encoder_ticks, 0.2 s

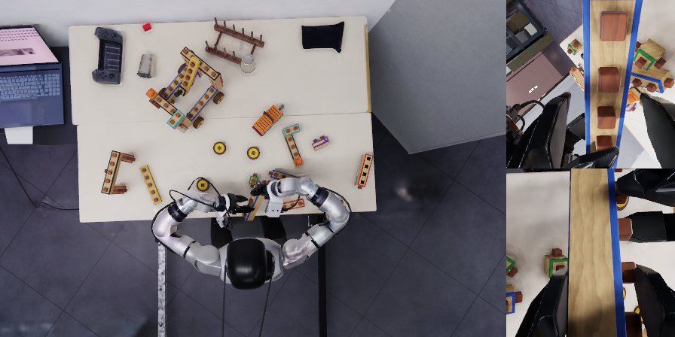R joints -79 -70 61 -16 14 -36 62, 209 -40 166, -11 58 -81, 14 81 57, 43. L joints -61 65 -41 -22 43 -63 -14, 173 -3 157, -13 -81 -57, 61 39 -69, 51. Camera 240 -24 1505, 5 -1 -100, -9 -100 0
1145,1251,2740,1866,2209,1644,2755,43,1354,2783,1582,1801,2537,1329,1889,51

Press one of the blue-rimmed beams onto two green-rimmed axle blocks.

1145,1251,2740,1866,2209,1644,2755,0,1364,2736,1554,1786,2560,1372,1851,51
